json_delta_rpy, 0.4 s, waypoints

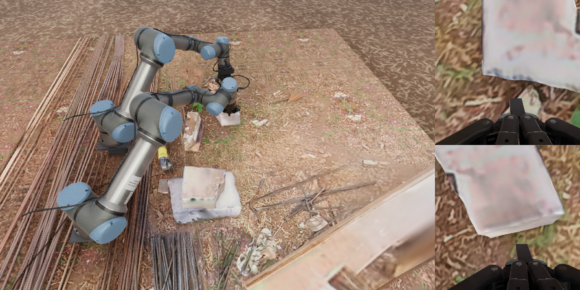R 653 366 122, 7 37 -93, 98 -18 0, 0. L 653 599 127, 4 -24 -97, -99 -16 0, 0. Camera 480 -802 1145, 6 67 -74, 100 -9 0

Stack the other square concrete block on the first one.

{"right": {"position": {"x": 0.4, "y": 5.0, "z": -40.0}, "rotation": {"roll": -0.1, "pitch": 0.0, "yaw": -0.1}}, "left": {"position": {"x": -0.4, "y": -5.0, "z": -35.0}, "rotation": {"roll": 0.1, "pitch": 0.3, "yaw": -2.5}}}
